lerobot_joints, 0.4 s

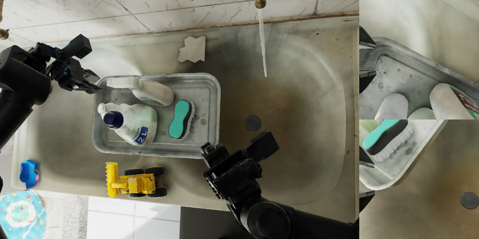R joints -14 -44 57 -141 -136 -39 -72, 284 -26 299, 18 47 -86, -81 -43 -40, 33. L joints -73 54 -84 -82 18 52 -73, 488 346 304, -10 -22 -97, -88 -44 19, 33. Camera 307 -202 1077, 9 32 -94, 4 -95 -32
{"right_j1.pos": -14.4, "right_j2.pos": -43.6, "right_j3.pos": 56.9, "right_j4.pos": -141.3, "right_j5.pos": -135.6, "right_j6.pos": -38.9, "right_j7.pos": -71.7, "right_grip.pos": 31, "left_j1.pos": -73.2, "left_j2.pos": 53.9, "left_j3.pos": -83.8, "left_j4.pos": -82.2, "left_j5.pos": 18.4, "left_j6.pos": 52.4, "left_j7.pos": -73.3, "left_grip.pos": 31}

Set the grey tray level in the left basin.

{"right_j1.pos": -20.0, "right_j2.pos": -51.0, "right_j3.pos": 54.3, "right_j4.pos": -134.8, "right_j5.pos": -142.5, "right_j6.pos": -15.7, "right_j7.pos": -64.5, "right_grip.pos": 31, "left_j1.pos": -66.3, "left_j2.pos": 60.1, "left_j3.pos": -72.2, "left_j4.pos": -93.7, "left_j5.pos": 31.8, "left_j6.pos": 72.8, "left_j7.pos": -57.1, "left_grip.pos": 31}
